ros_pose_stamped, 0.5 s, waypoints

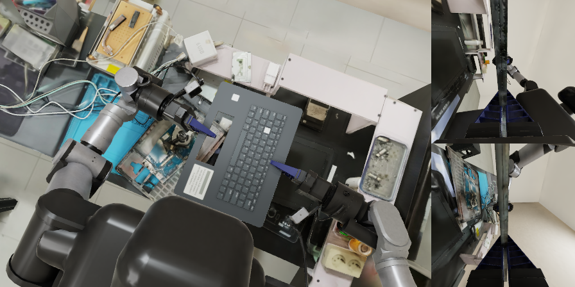R 288 -144 264, 11 98 -14, 4 14 99, 8. L 310 33 238, -13 -98 14, 4 14 99, 8. Camera 180 -25 1123, 12 5 -99, 35 -94 0
right_pose: {position: {x: 0.2881, y: -0.1437, z: 0.2640}, orientation: {x: 0.050, y: 0.754, z: 0.654, w: 0.030}}
right_gripper: {position: 0.0079}
left_pose: {position: {x: 0.3100, y: 0.0333, z: 0.2381}, orientation: {x: 0.653, y: -0.037, z: -0.057, w: 0.754}}
left_gripper: {position: 0.0079}

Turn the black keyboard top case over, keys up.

right_pose: {position: {x: 0.2847, y: -0.1540, z: 0.2364}, orientation: {x: 0.046, y: 0.780, z: 0.623, w: 0.038}}
right_gripper: {position: 0.0229}
left_pose: {position: {x: 0.3063, y: 0.0253, z: 0.2158}, orientation: {x: 0.656, y: -0.039, z: -0.051, w: 0.752}}
left_gripper: {position: 0.0000}
